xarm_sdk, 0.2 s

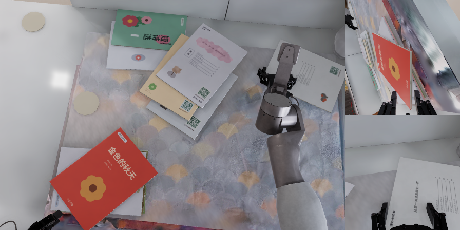R 660 -245 16, 75 -20 -63, -21 -98 5, 70. L 181 314 56, 67 -53 -53, -38 38 -85, 33. Camera 163 19 962, 33 3 -94, 10 -99 0
right.set_servo_cartesian([660.0, -244.7, 16.0, 175.5, -50.7, -8.9])
right.set_gripper_position(850)
left.set_servo_cartesian([180.9, 313.9, 56.2, -122.0, 3.0, -130.1])
left.set_gripper_position(396)

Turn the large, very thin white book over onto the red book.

right.set_servo_cartesian([639.5, -252.1, 12.5, 175.4, -50.2, -12.3])
right.set_gripper_position(847)
left.set_servo_cartesian([180.9, 314.1, 56.1, -122.1, 3.0, -130.1])
left.set_gripper_position(400)
